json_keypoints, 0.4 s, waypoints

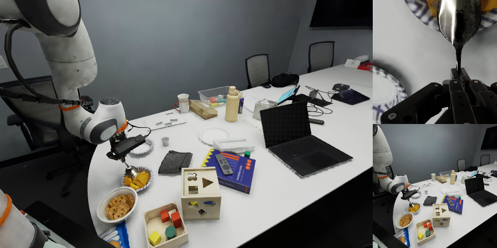R 439 158 83, 6 19 -98, -95 31 0, 7. Camera 23 -415 646, 77 38 -51, 42 -91 -5
{"arm": {"points": [432.0, 135.5, 201.0, 451.9, 153.8, 83.2, 426.1, 162.1, 83.3]}}

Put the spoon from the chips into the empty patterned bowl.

{"arm": {"points": [462.9, 181.5, 239.6, 478.3, 197.9, 121.2, 459.2, 203.9, 121.3]}}
